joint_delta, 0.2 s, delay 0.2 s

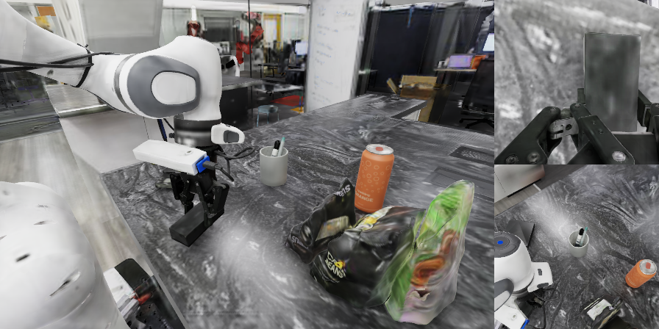R joints -5 -46 2 -164 -1 108 -15, 247 -21 46, -18 -4 -98, -19 98 0, 49. Camera 11 -383 385, 66 60 -45, 66 -75 -4

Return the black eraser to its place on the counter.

R490498481475485529474460
